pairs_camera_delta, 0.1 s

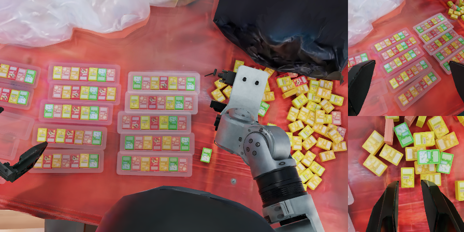R 116 -8 787, 15 -21 97, 95 31 -8, 22. L -225 20 629, 52 -47 71, 79 58 -19, 82. Camera 799, 0 -22 -98

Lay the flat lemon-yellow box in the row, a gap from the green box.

R: position x=-1 y=+0 z=+1 rotation rx=+0.1 ry=+0.0 rz=+0.1 grip=-1 | L: position x=+0 y=+0 z=+0
